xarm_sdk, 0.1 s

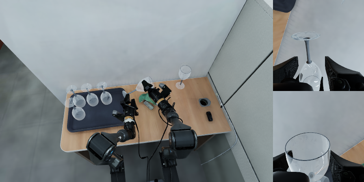R 384 -77 233, 92 39 -8, 12 -47 -87, 75. L 322 35 195, 99 -11 -5, 10 49 86, 55. Camera -173 26 1047, 54 -4 -84, -11 -99 -3
right.set_servo_cartesian([383.8, -77.1, 232.9, -95.5, -28.6, -64.6])
right.set_gripper_position(638)
left.set_servo_cartesian([321.7, 34.6, 195.1, 93.4, 30.0, 85.2])
left.set_gripper_position(471)

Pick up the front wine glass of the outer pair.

right.set_servo_cartesian([380.8, -73.9, 242.5, -93.6, -28.4, -65.0])
right.set_gripper_position(546)
left.set_servo_cartesian([321.8, 34.7, 194.9, 93.4, 30.0, 85.2])
left.set_gripper_position(477)
